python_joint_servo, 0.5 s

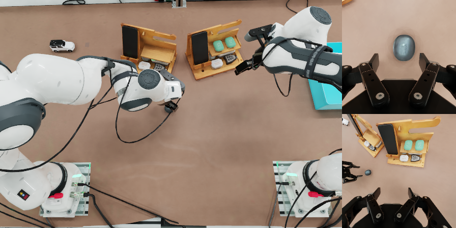R joints 3 -13 25 -145 31 142 -19, 416 -258 217, 8 32 -95, 41 -87 -26, 88. L joints -37 19 -15 -134 22 161 -32, 333 71 72, 14 -12 -98, -64 -77 0, 72. Camera -48 26 1045, 32 2 -95, -1 -100 -3
right.servo_j([0.046, -0.222, 0.442, -2.527, 0.538, 2.479, -0.340])
right.gripper.move(0.088)
left.servo_j([-0.638, 0.323, -0.259, -2.333, 0.382, 2.812, -0.553])
left.gripper.move(0.072)

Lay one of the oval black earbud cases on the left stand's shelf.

left.servo_j([-0.660, 0.386, -0.249, -2.294, 0.417, 2.818, -0.576])
left.gripper.move(0.073)
